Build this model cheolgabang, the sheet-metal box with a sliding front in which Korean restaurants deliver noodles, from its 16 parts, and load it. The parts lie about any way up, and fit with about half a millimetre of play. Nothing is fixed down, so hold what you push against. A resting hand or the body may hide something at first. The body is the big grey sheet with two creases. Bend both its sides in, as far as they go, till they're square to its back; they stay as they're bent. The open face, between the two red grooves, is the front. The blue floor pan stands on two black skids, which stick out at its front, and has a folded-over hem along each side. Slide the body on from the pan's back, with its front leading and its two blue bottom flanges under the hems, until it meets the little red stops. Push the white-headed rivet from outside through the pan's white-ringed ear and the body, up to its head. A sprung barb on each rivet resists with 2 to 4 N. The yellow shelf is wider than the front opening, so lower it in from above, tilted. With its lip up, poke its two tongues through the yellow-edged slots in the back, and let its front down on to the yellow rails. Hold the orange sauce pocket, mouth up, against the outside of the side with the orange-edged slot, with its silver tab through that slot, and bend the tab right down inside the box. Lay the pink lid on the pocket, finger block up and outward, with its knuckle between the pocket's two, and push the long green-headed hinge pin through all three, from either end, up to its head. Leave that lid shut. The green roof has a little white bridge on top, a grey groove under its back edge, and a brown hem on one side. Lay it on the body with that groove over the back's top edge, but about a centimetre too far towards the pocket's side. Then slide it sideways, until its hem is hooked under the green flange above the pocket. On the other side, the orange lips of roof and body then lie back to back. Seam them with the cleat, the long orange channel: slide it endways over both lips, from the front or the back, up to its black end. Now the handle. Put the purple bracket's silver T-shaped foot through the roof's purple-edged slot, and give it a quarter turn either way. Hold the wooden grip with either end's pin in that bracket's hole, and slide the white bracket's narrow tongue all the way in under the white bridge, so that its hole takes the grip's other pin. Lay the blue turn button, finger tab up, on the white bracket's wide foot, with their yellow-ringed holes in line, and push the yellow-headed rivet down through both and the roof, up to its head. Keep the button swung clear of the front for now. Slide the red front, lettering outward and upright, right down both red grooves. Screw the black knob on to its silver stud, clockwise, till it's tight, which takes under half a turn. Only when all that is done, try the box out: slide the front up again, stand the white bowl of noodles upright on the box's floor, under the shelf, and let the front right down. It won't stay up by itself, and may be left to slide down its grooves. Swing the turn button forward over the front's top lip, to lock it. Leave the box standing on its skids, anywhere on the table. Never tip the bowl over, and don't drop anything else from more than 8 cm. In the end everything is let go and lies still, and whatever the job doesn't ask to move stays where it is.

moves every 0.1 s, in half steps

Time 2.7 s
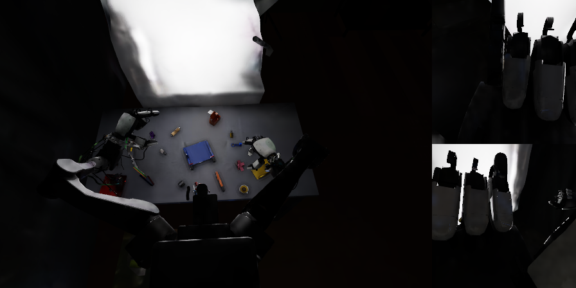C562 R539766380415552507515537408096 L437715387600510499507439579097

R483504508497506515467 L493528500499502516460
R468504517493512530467 L482552503500504533460
R452510516489514538477 L477566503500506540460
R450514513488512540491 L474564502502506539460
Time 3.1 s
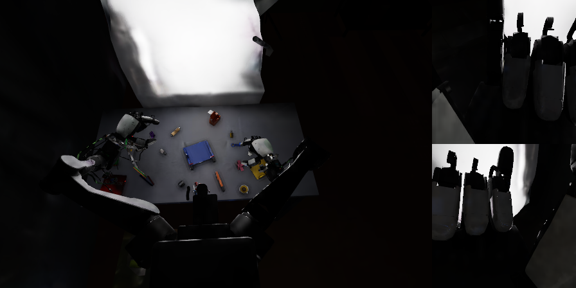C562 R533766382407536510503533406066 L434725387596529496521442579052

R443514508485510539500 L473564501502508539471
R440514508486510538500 L472562499502508539483
R436510506485510539500 L466562498502508539495
R434510505483510541500 L462560496502510539500
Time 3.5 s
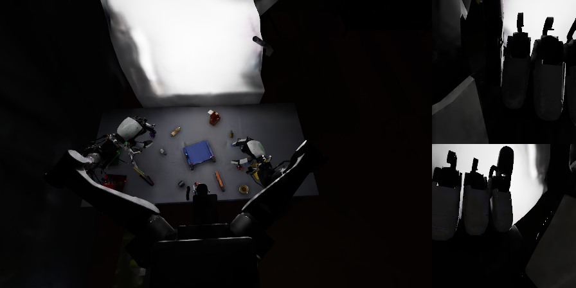C562 R522768383402513514490523403066 L429737386584553492540448576029

R431506505482508539500 L458560494502512539500
R429504506484506538500 L457558493502512539500
R428500505484506538500 L454554492501512537500
R427498503482506539500 L453552491501514537500
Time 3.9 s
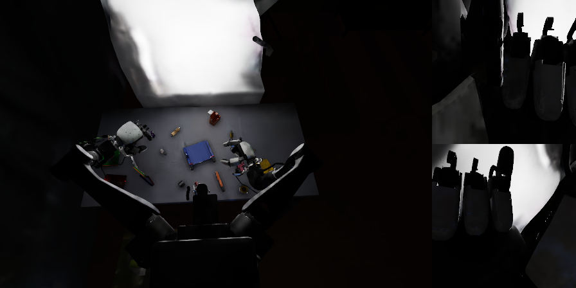C562 R510769384402490518481508402066 L420748385567573487558460571029

R423494501482504539500 L448550492501514537500
R422492499482502539500 L449548489501514537500
R422488499482502539500 L446546488501516537500
R419486499482500539500 L444544490499518536500
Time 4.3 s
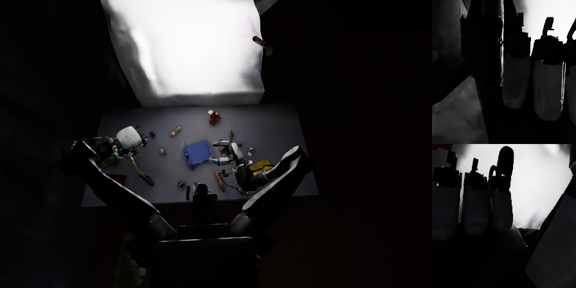C562 R498767384407471521480493402066 L412757383548586482571474565029

R418480497482500539500 L442540489501518534500
R419478496481498537500 L443538488501518534500
R446486496488498524500 L464524489499512521500
R446484496488498524500 L464520492499512521500
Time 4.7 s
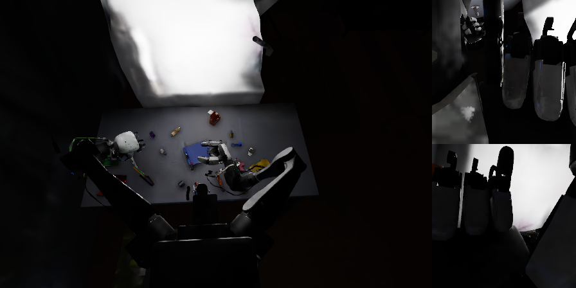C562 R483764383416452525485477404066 L401765381525594478582491556029

R439478496485500529500 L452522494501516527500
R449480499488500524500 L460518493501512522500
R443478491488496524500 L481508495500506510500
R437472493485496527500 L496500498
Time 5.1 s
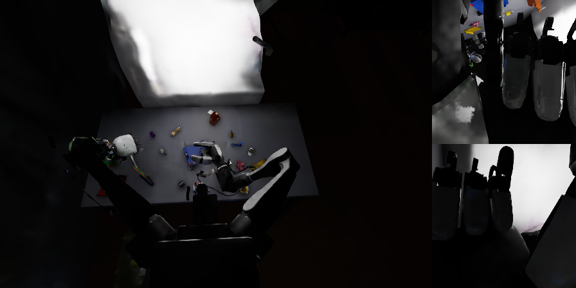C562 R474760382424442529490467406066 L395768379512596477586501550029

R448478494487498523500 L500496503
R442472489488496524500 L498496504
R439468489485494527500 L497496502
R446472491485496524500 L498496501
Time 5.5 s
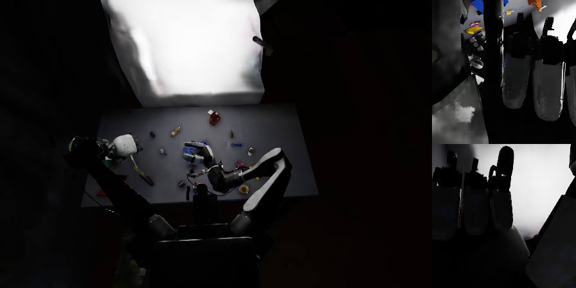C562 R463755381433433533499457410066 L396768380512597477587501550029

R442466486488494524500
R438464485485494527500
R443468485487494523500
R443464481485492524500
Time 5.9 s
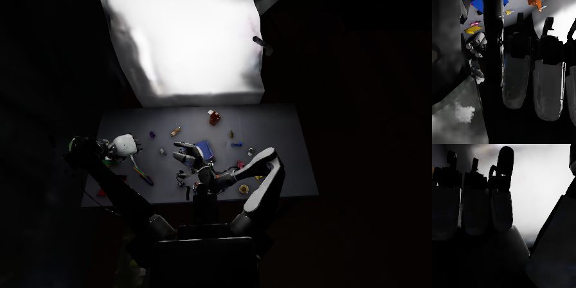C562 R453749378443426536509450414066 L396768380512596477587501550029

R441462482484492525500
R444464482486492521500
R443460478486490521500
R443458475484490525500
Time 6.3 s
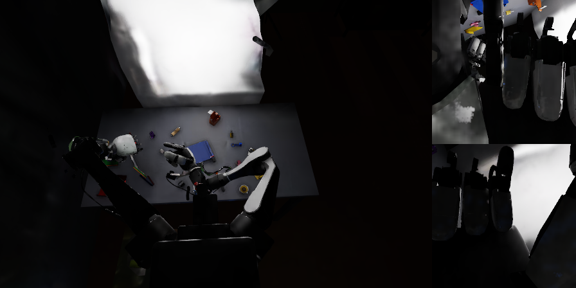C562 R443742374452422541522444420066 L396768380512597477587501550029

R446458476485492524500
R444456472486490521500
R443454471486488521500
R444452470486488521500
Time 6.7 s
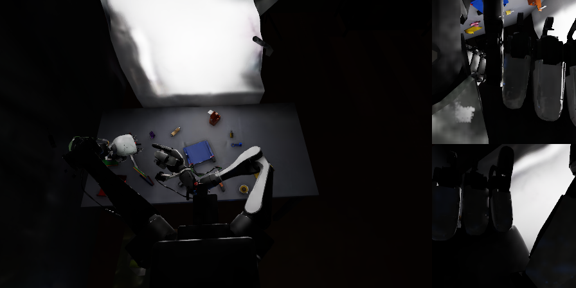C562 R434734369460420545535441427066 L396768380512597477587501550029

R446452466485488519500
R446452463483488521500
R448450462484488522500
R446452458485486519500
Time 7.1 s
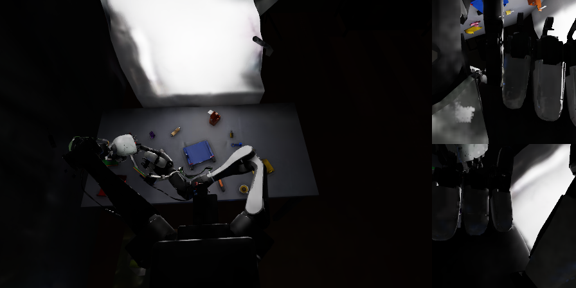C562 R424726363468420551548440437066 L396768380512597477587501550029

R444454457483486518500
R448456459483486518500
R442476454475488514500
R438496452466488508500
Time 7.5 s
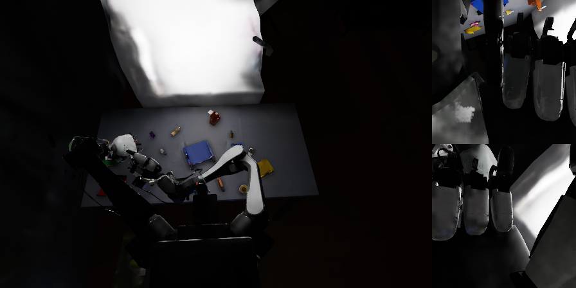C562 R416720357471424558558438447066 L396768380512597477587501550029

R456502466475492504500
R467524473477496500500
R468548481472500493500
R473548488476504491500
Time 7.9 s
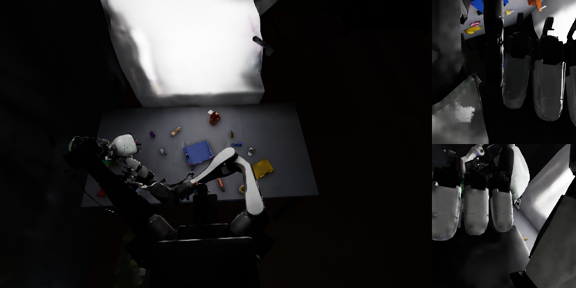C562 R408726351469437571559428463065 L396768380512597477587501550029

R474554482471504492500
R473558478467506493500
R479544483476506495500
R482544486478510497500
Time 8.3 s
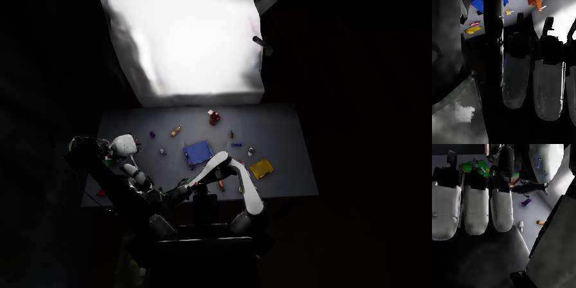C562 R404735348470453583555420475065 L396768380512597477587501550029

R485550494470518497500
R488558491468524497500
R490558487468524497500
R494556482470526497500
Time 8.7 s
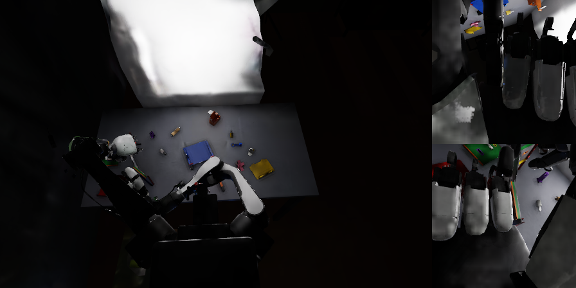C562 R403745348481470593552416483065 L396768380512597477587501550029

R499554483472528496500
R506550478475528497500
R509548476474530499500
R514546472476532498500
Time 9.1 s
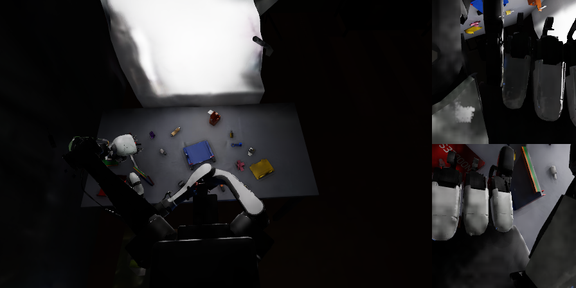C562 R405757345504490599548413489065 L396768380512597477587501550029

R517542469478532497500
R526544475480530497500
R532544483483528498500
R524530492490518497500
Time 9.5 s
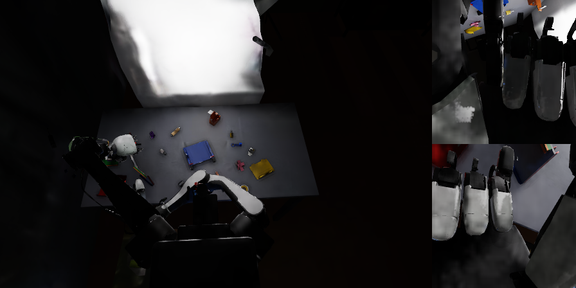C562 R410766341523503597545411492065 L396768380512597477587501550029

R520522510498506497500
R520518520
R522518526
R522518526
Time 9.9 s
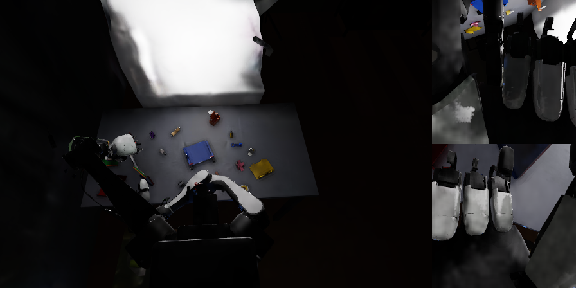C562 R414770343525503597544411492065 L396768380512597477587501550029

R516512521
R511510514
R510508513
R510508513
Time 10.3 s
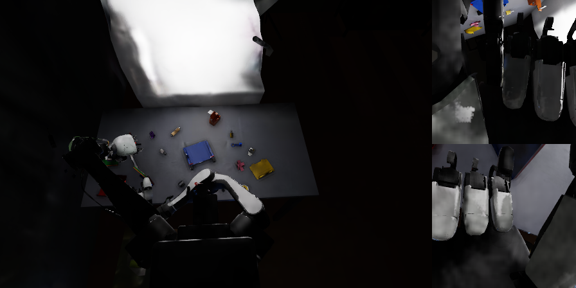C562 R416772346525503597544411492065 L396768380512597477587501550029

R510506513
R510506513
R507504510
R504502505
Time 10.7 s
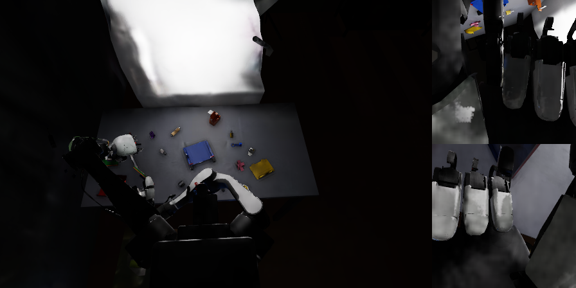C562 R418773348525503597544411491065 L396768380512597477587501550029

hold
hold
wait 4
L498520501499498498518
L497536500499498498518
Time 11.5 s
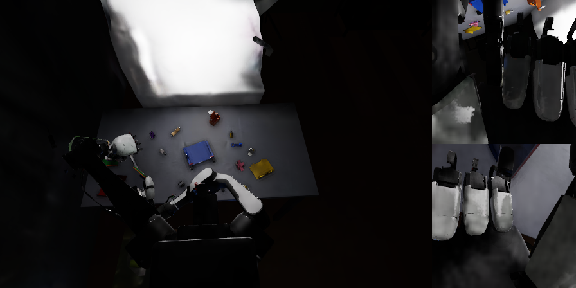C562 R418773348525503597544411492065 L395769380513597477586500550033

L499542498499498498513
L500530497499500498509
L500524497500500500506
L499522498500500500505
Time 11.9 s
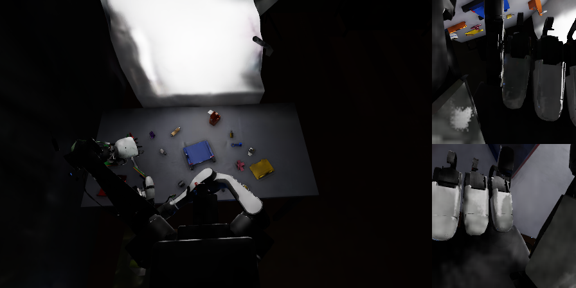C562 R418773348525503597544411492065 L396774380513596477586500550039

L499520498500500500505
L499514498
L499514498
L498514501
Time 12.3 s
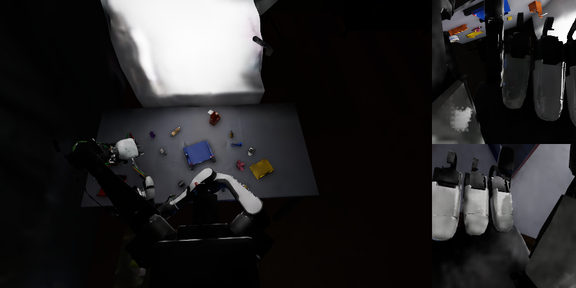C562 R418773348525503597544411492065 L395777380513597477587500550040

L499518498
L499518498
L502512499499498498482
L500506500499500498482
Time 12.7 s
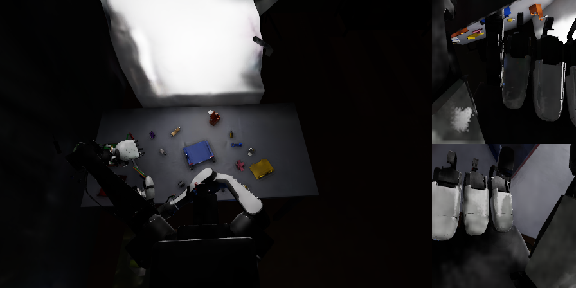C562 R418773348525503597544411492065 L395779380513596477586500550035

L500502500500500500487
L498500501500500500495
hold
hold
hold
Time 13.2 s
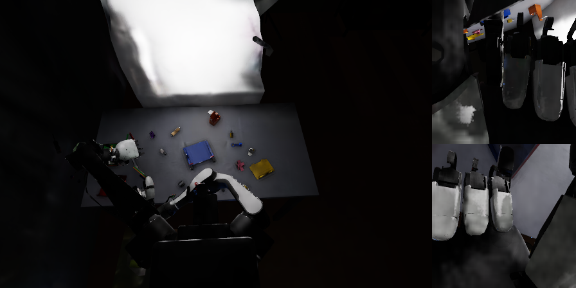C562 R418773348525503597544411492065 L395779380513597477586500550027

L500500500500500500475
L500500500500500500475
L500500500500500500486
hold
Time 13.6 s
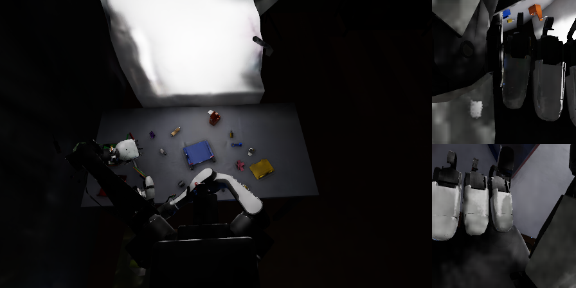C562 R418773348525503597544411492065 L395779380513597477586500550002

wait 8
R512498516500498503500
R527498532
R540498545500492500500
R543500550502486499500
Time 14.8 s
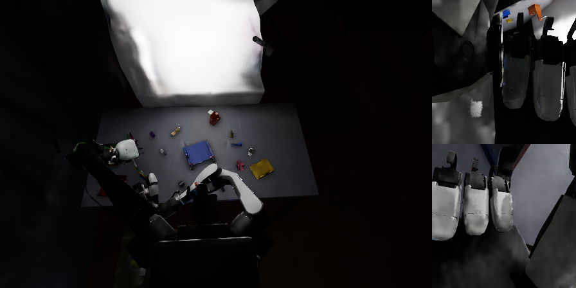C562 R421773351521504598545411494065 L395779380513597478586500551002

R540500552500482500500
R542498561503480500500
R539498568503480500500
R535496572503478500500
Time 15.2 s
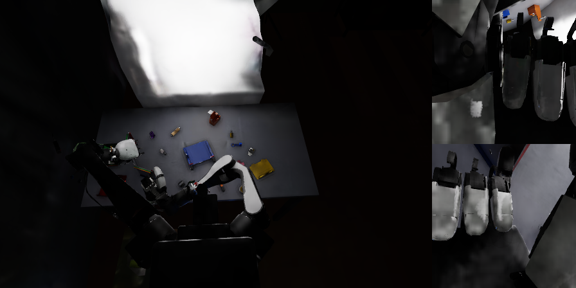C562 R425773359501505600546411504065 L395779380513597478586500551002

R526498573502476499500
R520498575502476499500
R514498577501478502500
R510498576501482502500
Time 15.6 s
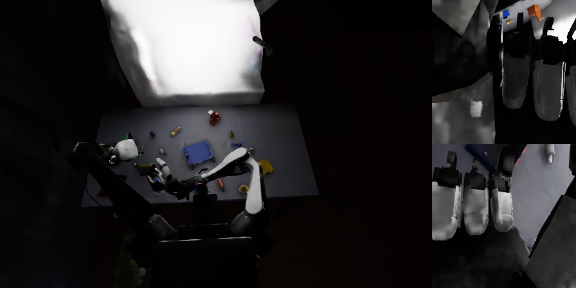C562 R426773370480505598544411513065 L394779380513597478586500551002

R509498558502490499500
R504500552502492499500
R500500546500490500500
R500500546500490500500
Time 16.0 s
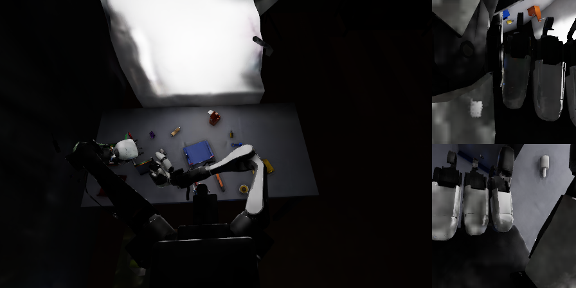C562 R425773376471504596543411517065 L394779380512597478586501551002

R502498539500494500500
R504500535500498500500
R504500532500498500500
R506500531503498500500
